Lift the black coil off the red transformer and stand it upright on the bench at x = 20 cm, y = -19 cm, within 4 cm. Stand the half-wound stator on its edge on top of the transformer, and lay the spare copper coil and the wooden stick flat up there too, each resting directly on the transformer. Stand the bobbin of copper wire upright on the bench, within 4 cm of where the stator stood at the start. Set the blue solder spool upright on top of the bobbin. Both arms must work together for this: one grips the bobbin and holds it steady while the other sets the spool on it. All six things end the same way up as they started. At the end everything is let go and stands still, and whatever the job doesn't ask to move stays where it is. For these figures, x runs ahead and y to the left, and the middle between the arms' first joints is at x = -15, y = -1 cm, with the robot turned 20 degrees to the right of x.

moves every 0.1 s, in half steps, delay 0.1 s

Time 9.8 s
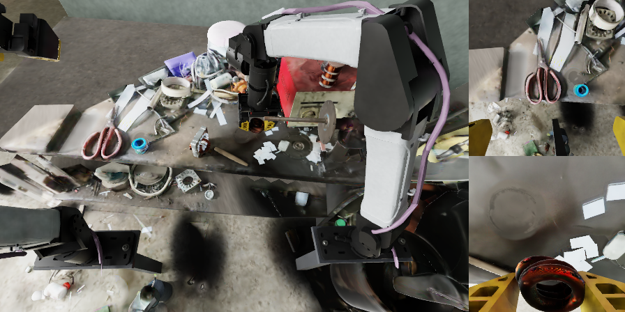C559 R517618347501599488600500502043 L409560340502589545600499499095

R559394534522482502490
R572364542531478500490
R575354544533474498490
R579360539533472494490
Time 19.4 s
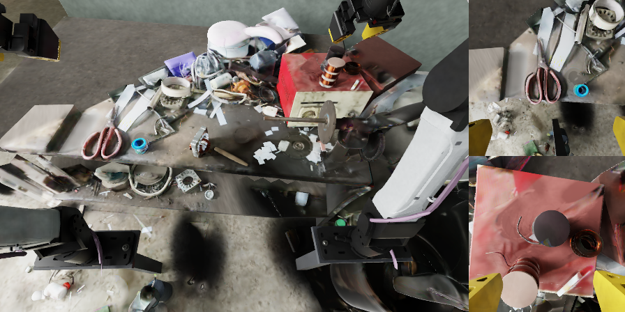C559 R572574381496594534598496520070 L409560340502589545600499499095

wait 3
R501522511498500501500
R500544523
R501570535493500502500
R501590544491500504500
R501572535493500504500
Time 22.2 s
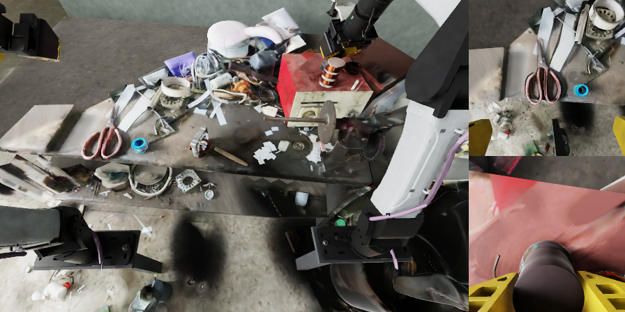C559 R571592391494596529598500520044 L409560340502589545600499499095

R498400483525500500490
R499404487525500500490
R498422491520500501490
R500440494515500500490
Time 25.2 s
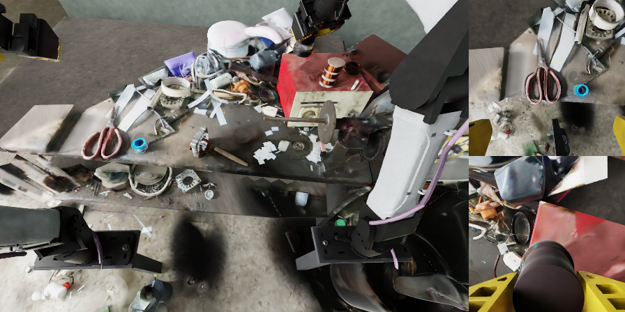C559 R545579390488592538594498535044 L409560340502589545600499499095

R442540477494496498490
R433550470492494498490
R446536476496496499490
R443524473500494500490
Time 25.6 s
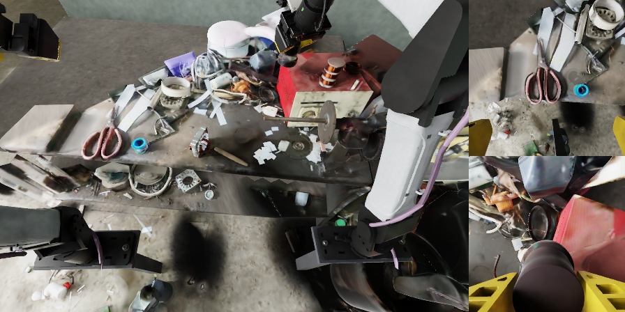C559 R535585386488594533592498540044 L409560340502589545600499499095

R444524471502496501490
R440530461502496501490
R435530456501494502490
R435524456503492503490
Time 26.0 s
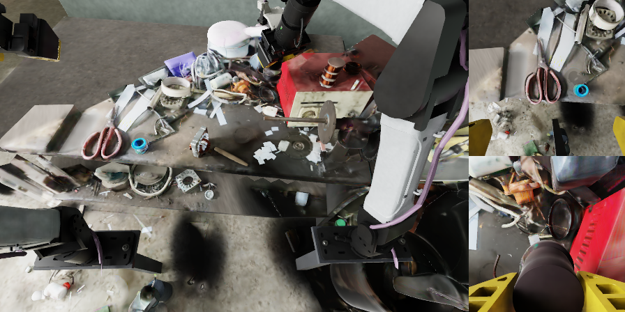C559 R525594380488595529590498544044 L409560340502589545600499499095

R438522461507492504490
R461508475507496504490
R467518477507496504490
R468528479505496503490
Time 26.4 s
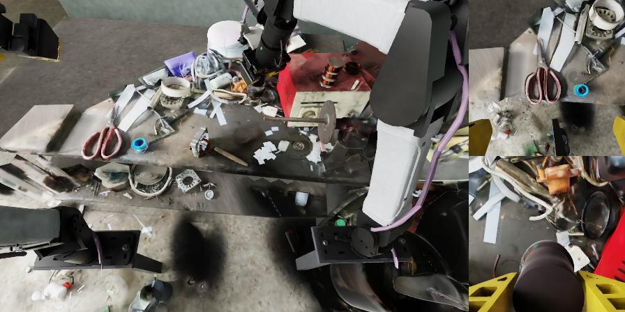C559 R516600375485595527587499550044 L409560340502589545600499499095

R465542474503496503490
R467556475
R470564480505498503490
R477564486506502502490
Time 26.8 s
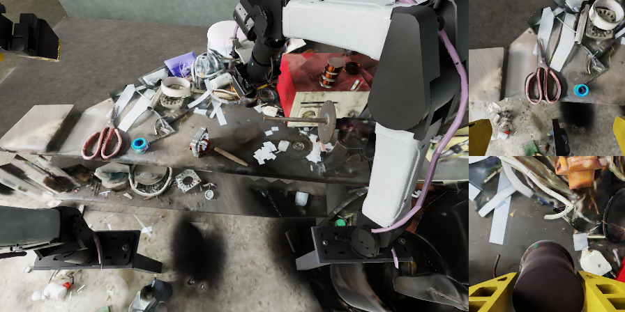C559 R511610371484595526585500553044 L409560340502589545600499499095

R487556495506504502490
R491546504508504502490
R497546505506504502490
R502548501
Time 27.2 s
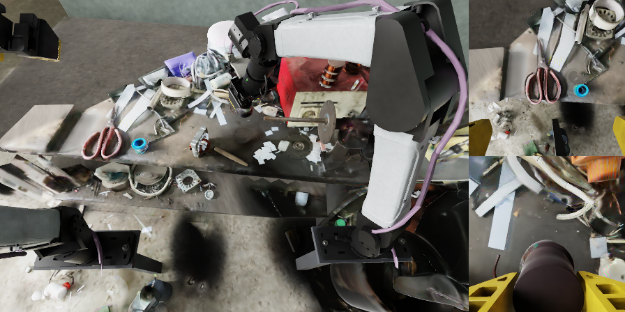C559 R509616370483594529585500552044 L409560340502589545600499499095

R502548499
R503546497
R503546495
R506544493
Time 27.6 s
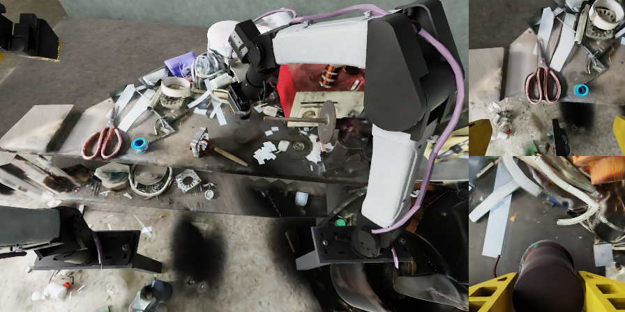C559 R509620371482594530586500552044 L409560340502589545600499499095

R506542491
R507544489
R507538489497502497536
R507532489497502495536
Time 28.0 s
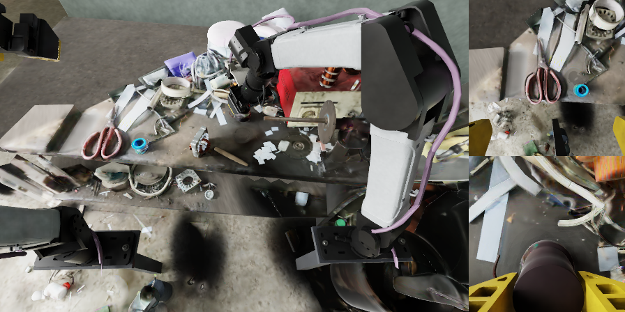C559 R509623371482594530586500552047 L409560340502589545600499499095

R507528489497500495531
R510530484493502494500
R513532481492502492500
R514534479492500492500
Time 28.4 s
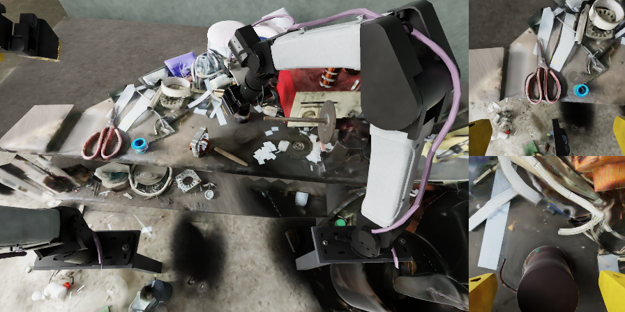C559 R508622373480592533586500552078 L409560340502589545600499499095

R514532479492500492500
R511528480491500494500
R507518489495500497500
R504512493
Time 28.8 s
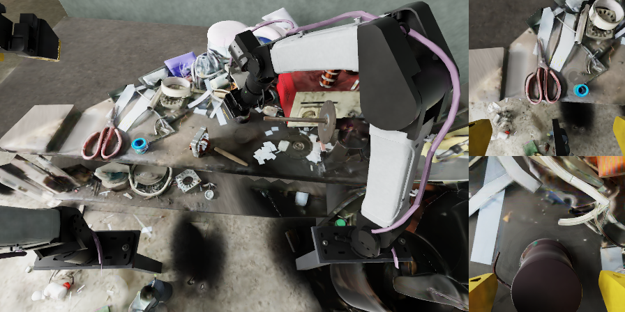C559 R509625371482594531586499552078 L409560340502589545600499499095

R504510493
R503506497
hold
hold
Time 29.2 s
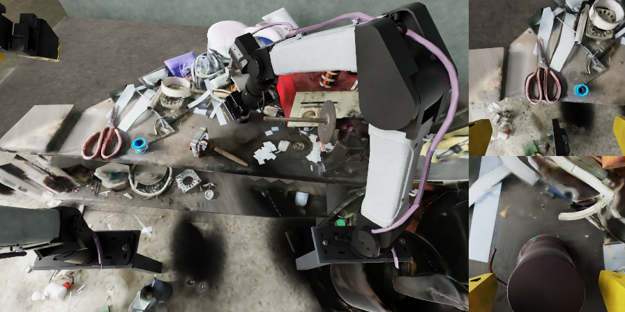C559 R509626370483594530586499551078 L409560340502589545600499499095

hold
R500484500
R500468500
R499438502
R496408507
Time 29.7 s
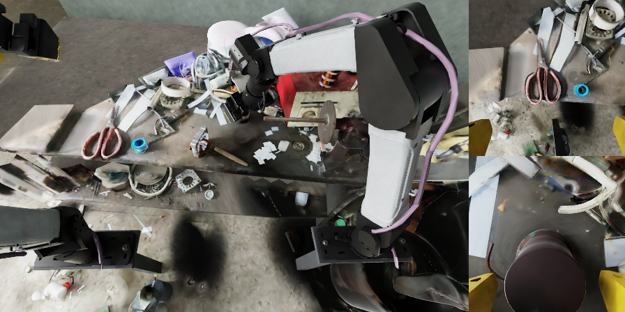C559 R511626369485595527586499551078 L409560340502589545600499499095

R480388497505492503500
R471384478505484505500
R459404450505472505506
R449424433507462506506
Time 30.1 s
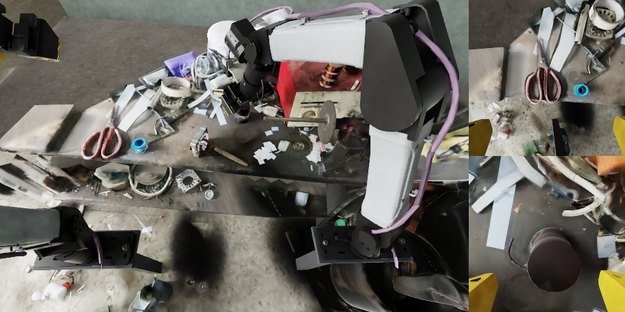C559 R507616367485595526583499555081 L409560340502589545600499499095

R456444441507464506500
R454458438504462507500
R455466434502462507500
R459466444504464507500
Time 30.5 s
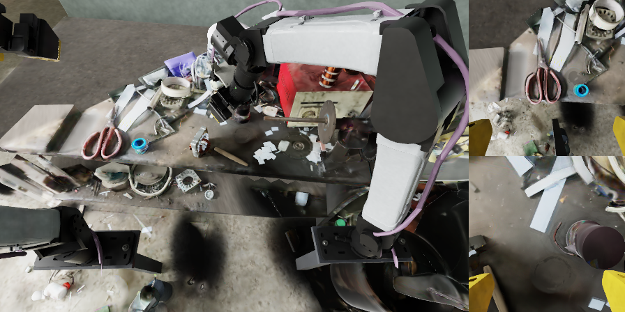C559 R500613357480595523573499569084 L409560340502589545600499499095

R452462438504462507508
R453460442506462510508
R456460445506464510500
R471462461506474510500
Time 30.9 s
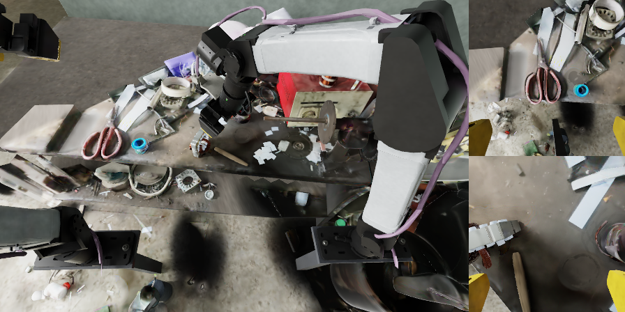C559 R493613348477596518560499580091 L409560340502589545600499499095

R473460470506476510500
R478462474506480510500
R474460473505480512500
R476462473505480512500
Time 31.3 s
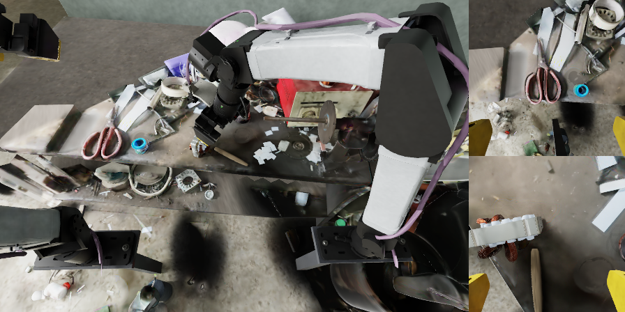C559 R490613343475596516553499585091 L409560340502589545600499499095

R477460477505482512500
R480460482505484512500
R480460482505484512500
R480460482505484512500
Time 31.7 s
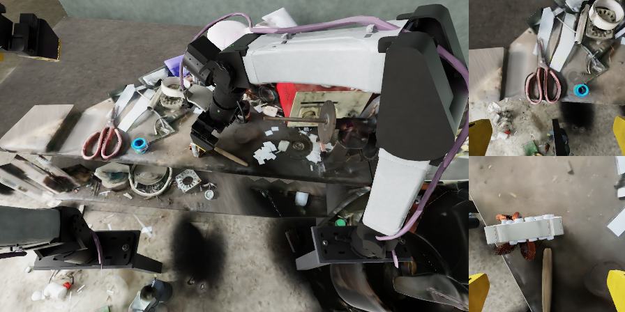C559 R487613340474596514548500588091 L409560340502589545600499499095

R480460482505486512500
R485460488505488512500
R487460493505490512500
R490460497505492512500
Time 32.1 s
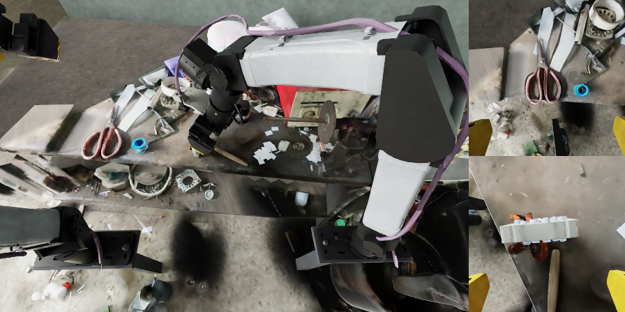C559 R486613338473595513545500590091 L409560340502589545600499499095

R492460498505494512500
R492460498505494512500
R492460498505494512500
R492464500504496509500
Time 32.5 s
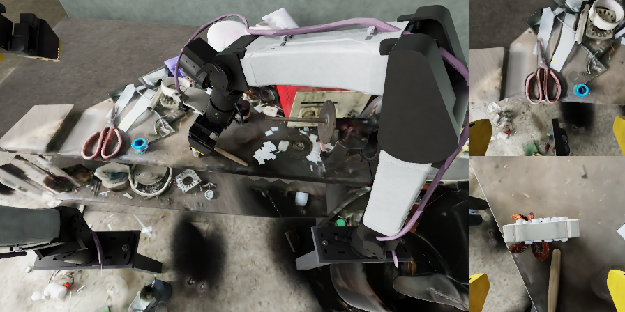C559 R486611338471595514543500590091 L409560340502589545600499499095

R494478500502496507500
R496494501
R497500503
R497500503
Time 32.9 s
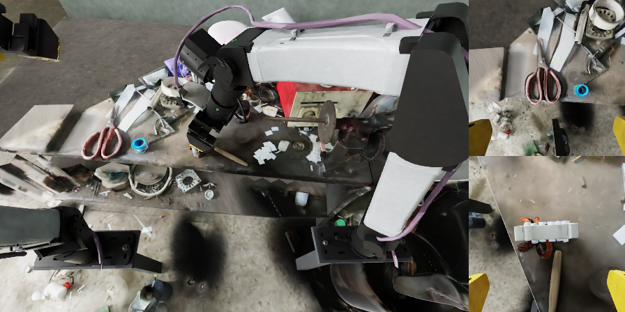C559 R485608338468594514542501591091 L409560340502589545600499499095

R499500504
R499500504
hold
R488522505
R479544509
R472572513
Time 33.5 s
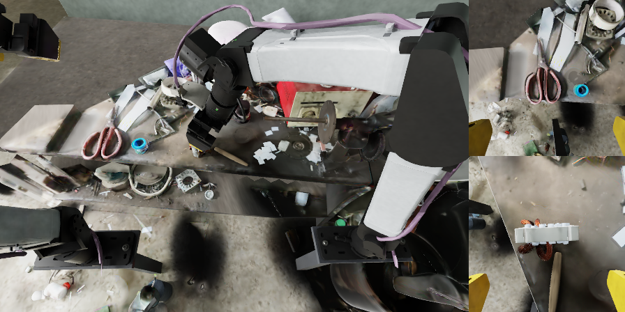C559 R484607339466593515541500591091 L409560340502589545600499499095

R467600514
R480590507496500493500
R483582502496500493500
R483568502
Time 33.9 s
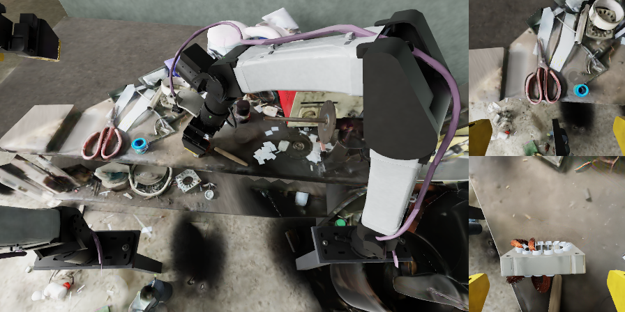C559 R480618341467593515541500591091 L409560340502589545600499499095

R485560502
R490560499
R497548497497502495500
R501536496
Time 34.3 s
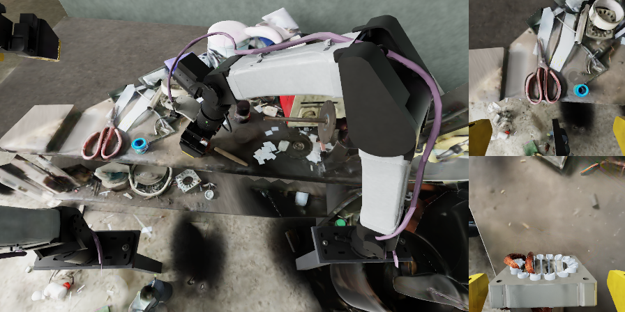C559 R477622342466593515540500591091 L409560340502589545600499499095

R503534495498502493500
R506534491496502493500
R508536492496502493500
R508536492496502493500
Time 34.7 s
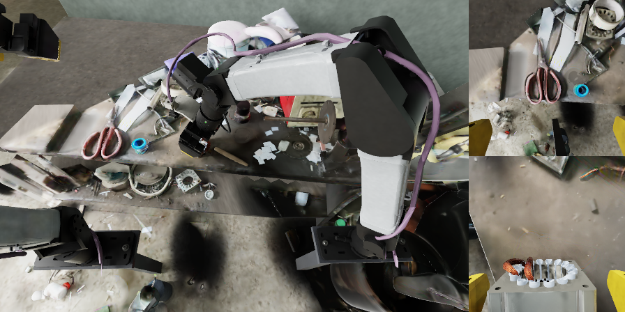C559 R477622342465592516540500591091 L409560340502589545600499499095

R508532492496502493460
R508524494498502493460
R504510499499502496460
R504508499499502498460
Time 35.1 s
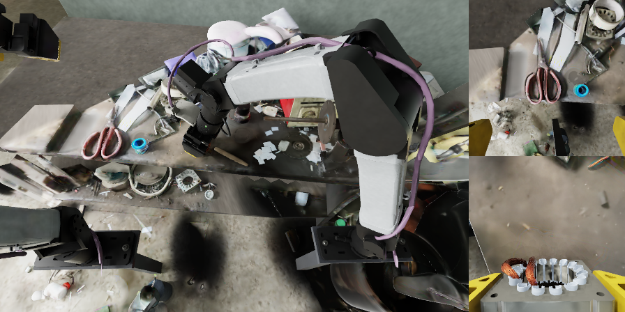C559 R477625341467593514540501592067 L409560340502589545600499499095

R504508499499502498460
R504508499499502498460
R502486499
R502464499
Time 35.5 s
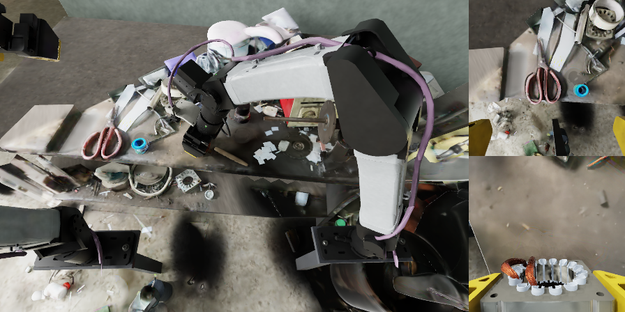C559 R477625341467593514541501591067 L409560340502589545600499499095

R502432499
R502398499
R495400505
R485410511506498510490
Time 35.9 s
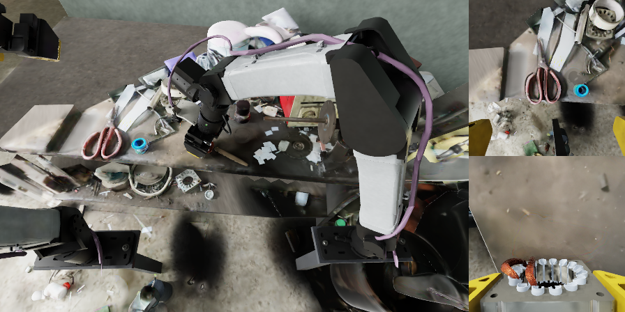C559 R480621340474596511542501591067 L409560340502589545600499499095

R485428511507498512490
R485436511507498512490
R480434513509498515490
R476432514510498517490
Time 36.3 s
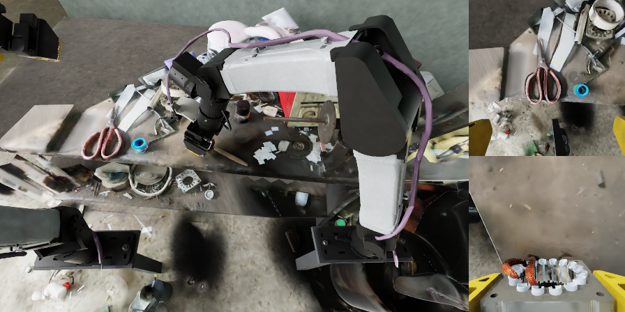C559 R481620339476597510542501591067 L409560340502589545600499499095

R478438515510498517490
R483448510509498515490
R488458505507498512490
R490470506504498509490
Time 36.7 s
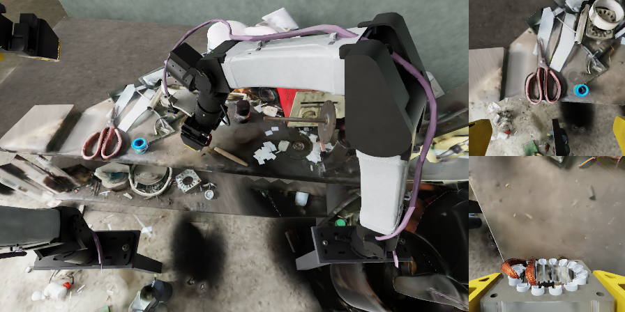C559 R479615341472595513542500591067 L409560340502589545600499499095

R491486504502498507490
R493498502
R498504501
R502506501
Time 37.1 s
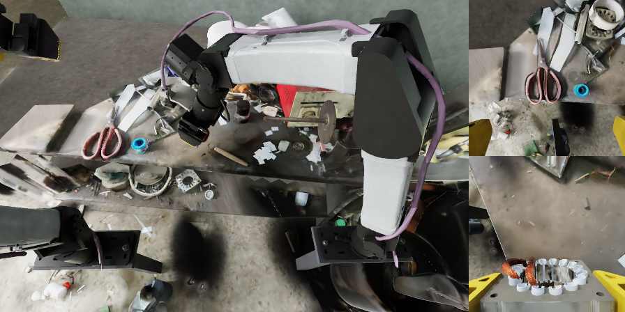C559 R477612341468594514541500591067 L409560340502589545600499499095

R502506501
R502506501
R502506499
R503506497
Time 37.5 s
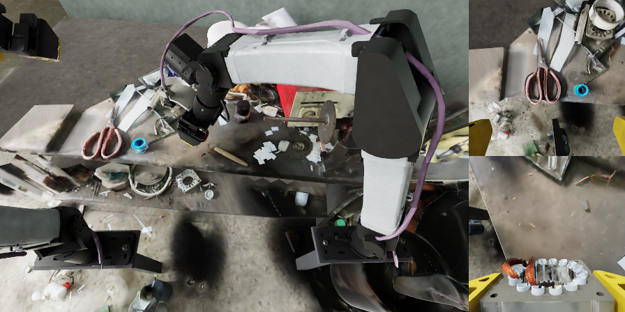C559 R477612341468594514541500591067 L409560340502589545600499499095

R503506497
R505506497
R504506499
R524494512499508498490
R541482523499516498490
R563468537499524498490
R577458545499528498490
R581452546499532498490
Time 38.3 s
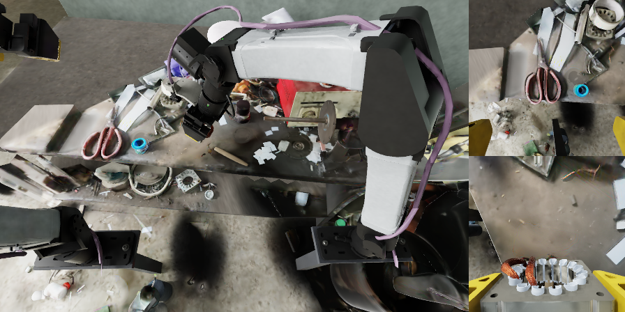C559 R483608346468593517547500588067 L409560340502589545600499499095

R559470528499524498490
R558474523497524495490
R563474527497524495490
R574468534495528495490
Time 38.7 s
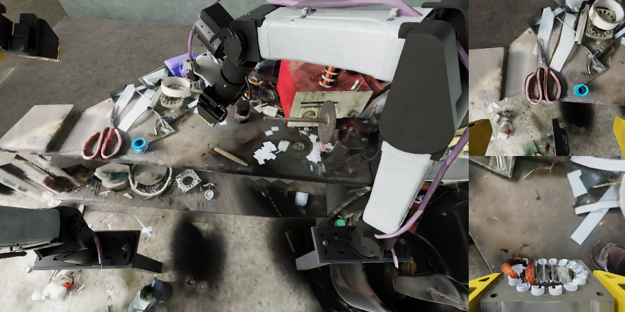C559 R491603352470593520556500583067 L409560340502589545600499499095

R560470530497524495490
R561462535499526496490
R558454538501526498490
R565444544502530501490
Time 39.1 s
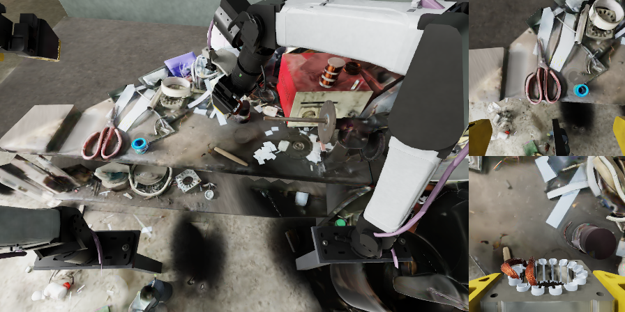C559 R501600357474594521565501576067 L409560340502589545600499499095

R551450534504524501490
R557450536504526499490
R559450536502526499490
R566446542501530498490
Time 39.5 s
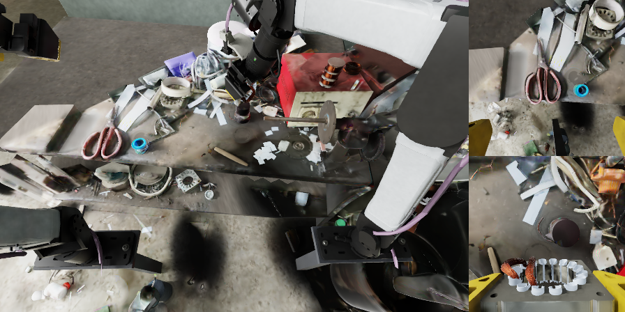C559 R509594363476594525573500568067 L409560340502589545600499499095

R553456535501524498490
R559460536501526498490
R561466535499524498490
R570462539499526498490
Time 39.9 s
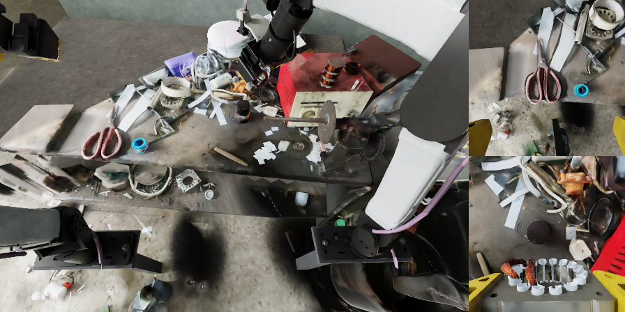C559 R518588369478593529581500559067 L409560340502589545600499499095

R553470533499522498490
R557478536497522497490
R561486537495524495490
R569488545495526497490
